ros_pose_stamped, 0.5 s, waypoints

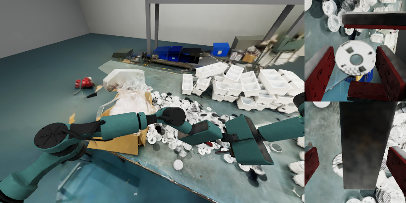R 551 -282 163, 14 40 -91, 98 -19 7, 56. L 558 -273 162, -16 -83 -53, -16 -51 84, 32. Base. Camera 389 -1 601, 70 0 -72, 0 -100 0
right_pose: {position: {x: 0.5512, y: -0.2821, z: 0.1630}, orientation: {x: -0.747, y: -0.628, z: -0.187, w: 0.109}}
right_gripper: {position: 0.0557}
left_pose: {position: {x: 0.5580, y: -0.2728, z: 0.1622}, orientation: {x: 0.869, y: -0.108, z: -0.031, w: 0.482}}
left_gripper: {position: 0.0322}
base: {forward: 0.0000, left: 0.0000, turn_left: 0.000}

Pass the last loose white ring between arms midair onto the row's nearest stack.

right_pose: {position: {x: 0.5538, y: -0.2804, z: 0.1645}, orientation: {x: -0.748, y: -0.627, z: -0.188, w: 0.110}}
right_gripper: {position: 0.0256}
left_pose: {position: {x: 0.5581, y: -0.2726, z: 0.1622}, orientation: {x: 0.869, y: -0.109, z: -0.031, w: 0.482}}
left_gripper: {position: 0.0277}
